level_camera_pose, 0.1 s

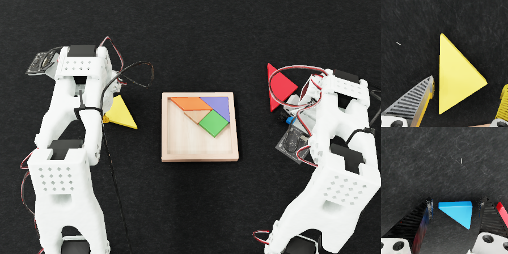R 194 528 256, 1 100 7, -81 -3 58, 39. L -116 515 276, -1 100 -1, 29 1 96, 56. Camera 540, 3 90 43, 100 -3 0
R548632314501600507419497558039 L471629319499600499529501596056

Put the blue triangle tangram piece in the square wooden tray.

R549632314501600507419496558038 L471628319499600499529501596057
